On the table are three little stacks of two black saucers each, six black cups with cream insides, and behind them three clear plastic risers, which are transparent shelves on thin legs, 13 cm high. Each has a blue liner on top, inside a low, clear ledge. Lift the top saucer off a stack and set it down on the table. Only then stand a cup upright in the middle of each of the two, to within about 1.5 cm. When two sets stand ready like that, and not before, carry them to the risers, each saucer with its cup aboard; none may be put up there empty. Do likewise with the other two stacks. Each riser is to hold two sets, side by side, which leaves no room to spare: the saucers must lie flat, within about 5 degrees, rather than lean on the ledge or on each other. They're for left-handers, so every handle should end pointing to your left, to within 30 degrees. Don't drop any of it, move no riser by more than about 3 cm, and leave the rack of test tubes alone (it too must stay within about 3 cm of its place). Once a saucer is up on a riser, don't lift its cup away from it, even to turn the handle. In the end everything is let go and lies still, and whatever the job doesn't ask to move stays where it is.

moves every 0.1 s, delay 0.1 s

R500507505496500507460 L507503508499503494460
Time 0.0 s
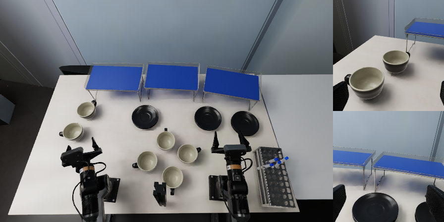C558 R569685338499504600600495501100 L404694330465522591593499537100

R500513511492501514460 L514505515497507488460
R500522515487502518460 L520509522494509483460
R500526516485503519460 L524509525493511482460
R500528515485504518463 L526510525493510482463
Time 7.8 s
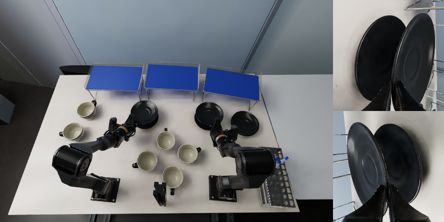C558 R564723366495558581504582442005 L461723371539558572527418551005

hold
hold
hold
R487499501499494500496 L485500498499496501496
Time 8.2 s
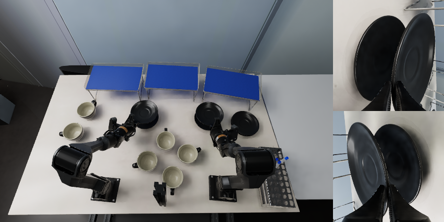C558 R564723366495558582504582442005 L461723371539557572527418551005

R473497503499489501496 L470498497499491501496
R462497504498486501496 L458500495498487501496
R457499504497484500497 L451504493496485502496
R466501502497487500496 L459506493496488502496
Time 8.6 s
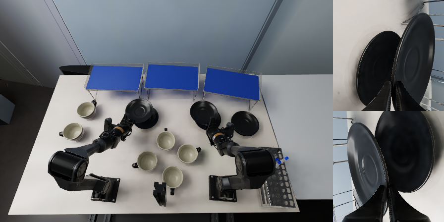C558 R553721368483557580511582444005 L451720371531556577521417552005

R466503502497487500496 L460507493496488502496
R463505503497487500496 L458508493496487501496
R469507502496489500496 L464508493496489501496
R468511503496488499496 L463513493496488501496
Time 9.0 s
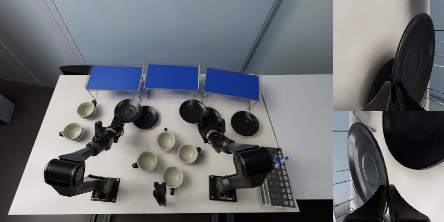C558 R541720369471557577519582446005 L439720370519557580514418555005

R466516503496487499497 L461518493496487501496
R472516502496490499496 L468516493496490501496
R475521502497490499496 L472522495496491501496
R477526503497489500496 L474530495496491501496
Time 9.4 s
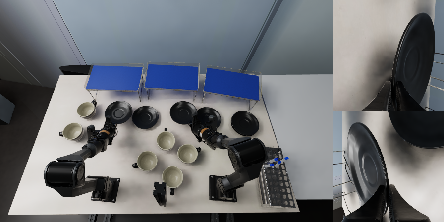C558 R532724370463560571527580446005 L429723368510558581508419558005

R484528503498490500496 L479533495496493501496
R489526501498491500497 L485531494496495501496
R496520501498493500497 L491524495497497501496
R501515501498495499497 L494520496497499501496
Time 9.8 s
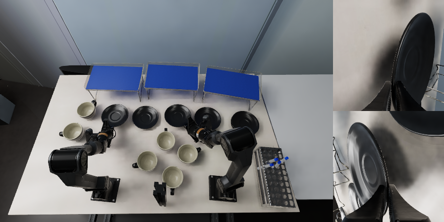C558 R527732371455561565533579448005 L424731368505560580506420560005

R503511501498496499496 L496515496496499501496
R503508500497497500496 L497513495496499500496
R504507499497499500497 L497511494496499500496
R504506498 L497510494496499500496
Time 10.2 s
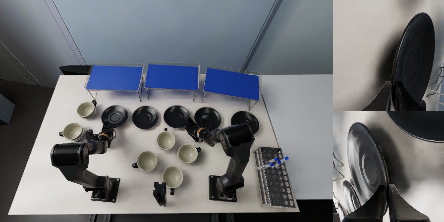C558 R527733372453562563536578449005 L424733368504561579506421561005

R503506498 L498509494496499500496
R504506498 L498509494496499500496
R504506498497501500522 L498509494496499500521
R503505499498501500522 L498509494496499500521
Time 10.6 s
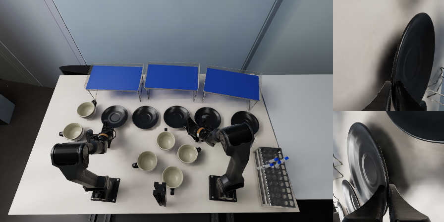C558 R527734372453562563535578449011 L424733368504561579506421560010

R502504498498500499514 L498509494496500500515
R502506496 L499508494496500500500
R503506496 L499507495497500500500
R503506497 L500506495
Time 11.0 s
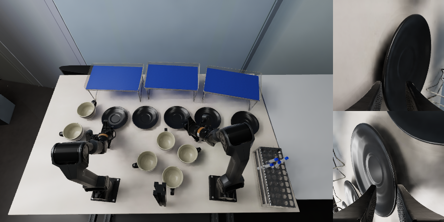C558 R527733372452562563535579449025 L423734368503561579505421561025

R503505497 L500505496
R503502496 L500501495
R503499495499501500500 L500499492
R504492492500502499500 L496490487499500502500
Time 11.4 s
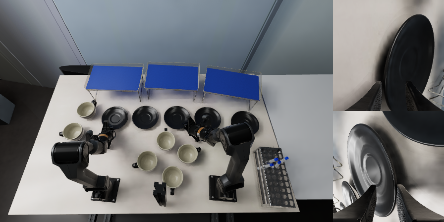C558 R528734372453563562535578448025 L423735366503563578505422562025

R505485490500503498500 L493480483501501504500
R498473492501503496510 L480473485501501510509
R490465495502503495510 L469470488501500515509
R483462495502502496505 L463473494498500518505
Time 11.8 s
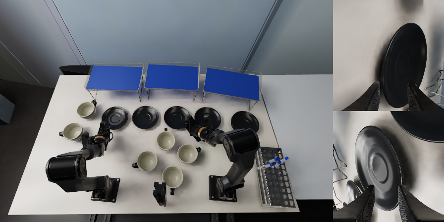C558 R528726370457563565537578449034 L417727362497562579510422562033

R481461496501502497500 L461476500497500518500
R481464495 L462478504496499516500
R484468488497503498500 L461481506493501516500
R486471482494504498500 L460482507490503517500
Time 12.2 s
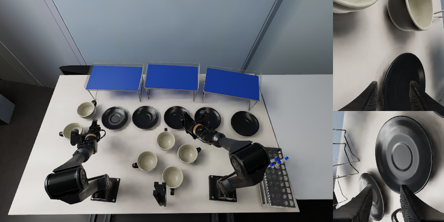C558 R522714369460563566538577450034 L404721362485565575523429566034

R492481484494504499500 L472487505492503513500
R500493480490505498500 L479492504489506512500
R506501475486507496500 L483497503486509512500
R510508469482507495500 L483498503484511513500
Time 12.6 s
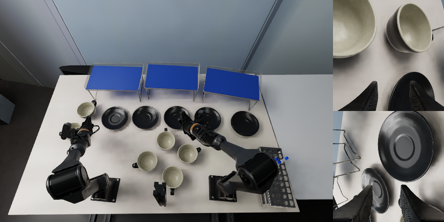C558 R521710364466570562536571440034 L396718363480571568535441572034

R513512466480508494500 L485498502483514513500
R513513465480507493500 L487499502482515511500
R512513465480507494500 L489500502482515509500
R508511469481506494500 L490501502482515508500
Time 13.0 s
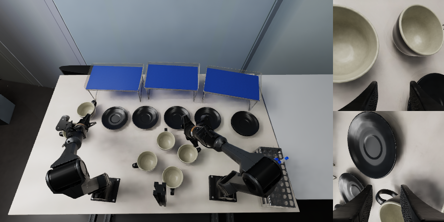C558 R526714354478585548536553423034 L391718364480580556554461575034

R504510473482505495500 L490501501482516507500
R500509478483505495500 L490501501482516506500
R498510482483504494500 L490502501482517506500
R497511483482505494500 L491503501483517504500
